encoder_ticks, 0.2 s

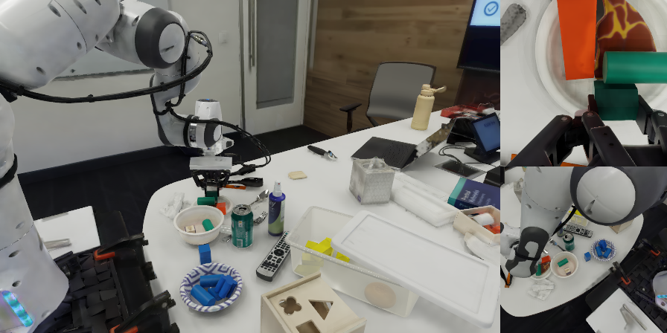R joints 25 63 12 -89 -20 150 -15, 528 399 40, -1 0 -100, -88 48 1, 40. Camera 142 -521 628, 46 77 -44, 86 -51 -1
2332,2768,2188,1033,1825,3759,1882,40

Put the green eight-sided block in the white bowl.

2300,2639,2211,913,1826,3747,1863,0
